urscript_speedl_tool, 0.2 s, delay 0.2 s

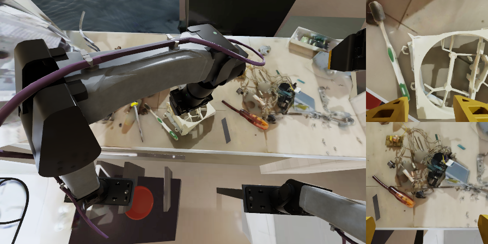R 351 239 225, 3 89 46, 100 -2 -3, 93. L 3 432 230, -25 96 16, 86 14 49, 37. Camera 540, 0 93 38, 100 0 0

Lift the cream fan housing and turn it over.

speedl(in_tool([0.000, 0.000, 0.000, 0.00, 0.00, 0.00]), a=5) # right
rq_move(0) # right
speedl(in_tool([0.002, 0.001, -0.001, -0.03, 0.01, 0.00]), a=5) # left
rq_move(154) # left
